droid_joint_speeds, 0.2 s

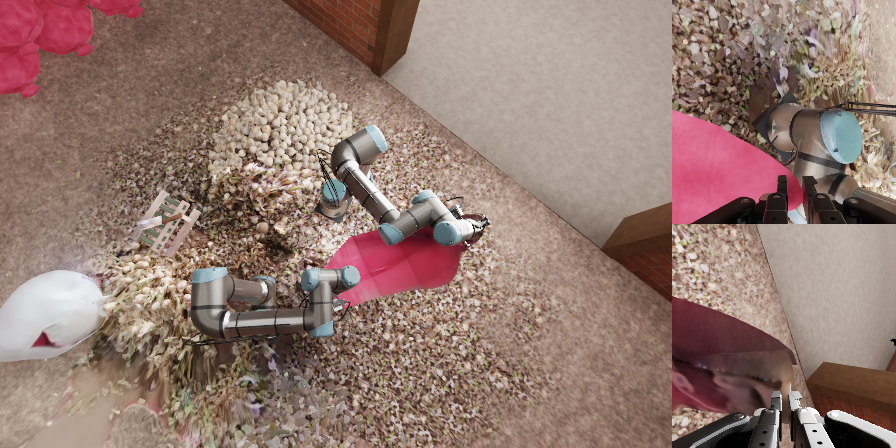R joints -121 -86 63 -76 -47 14, -604 -352 708, -46 -52 -72, -48 -54 69, 9. L joints -59 -104 95 -49 -100 -105, -154 157 500, 37 42 -83, 55 62 55, 16. Camera -276 161 1927, 12 -23 -97, -89 -46 0

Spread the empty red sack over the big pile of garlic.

[-0.08, -0.07, 0.07, -0.05, 0.03, 0.03, 1.00, 0.09, -0.01, 0.00, 0.05, 0.12, 0.19, 1.00]
